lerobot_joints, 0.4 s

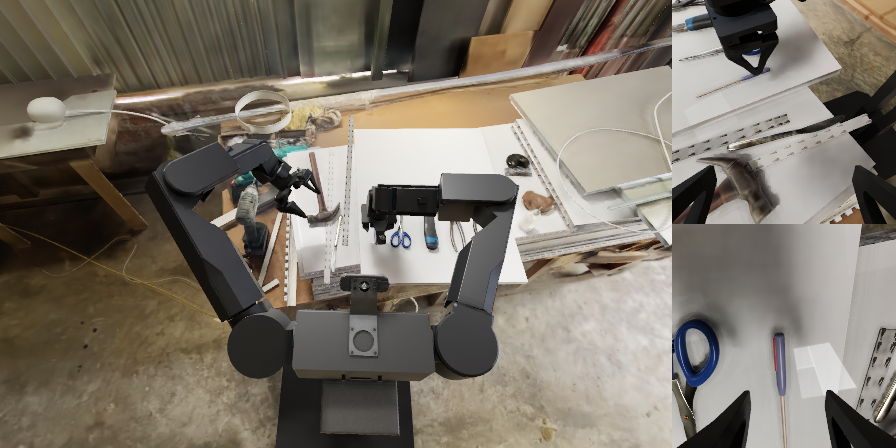R joints -94 20 99 -104 38 77 -41, 401 -67 291, -3 1 -100, -2 100 1, 47. L joints -64 -147 45 78 50 -66 33, 426 134 391, -29 -72 -63, -93 38 -1, 89. Camera -165 50 1281, 51 1 -86, 2 -100 0
{"right_j1.pos": -94.0, "right_j2.pos": 19.9, "right_j3.pos": 99.3, "right_j4.pos": -104.0, "right_j5.pos": 38.3, "right_j6.pos": 77.5, "right_j7.pos": -41.1, "right_grip.pos": 47, "left_j1.pos": -64.2, "left_j2.pos": -147.1, "left_j3.pos": 44.5, "left_j4.pos": 77.9, "left_j5.pos": 49.7, "left_j6.pos": -65.6, "left_j7.pos": 32.7, "left_grip.pos": 89}

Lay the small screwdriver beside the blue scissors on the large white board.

{"right_j1.pos": -105.6, "right_j2.pos": 22.9, "right_j3.pos": 102.4, "right_j4.pos": -106.3, "right_j5.pos": 36.4, "right_j6.pos": 75.1, "right_j7.pos": -47.3, "right_grip.pos": 100, "left_j1.pos": -64.2, "left_j2.pos": -147.1, "left_j3.pos": 44.5, "left_j4.pos": 77.9, "left_j5.pos": 49.7, "left_j6.pos": -65.6, "left_j7.pos": 32.7, "left_grip.pos": 90}
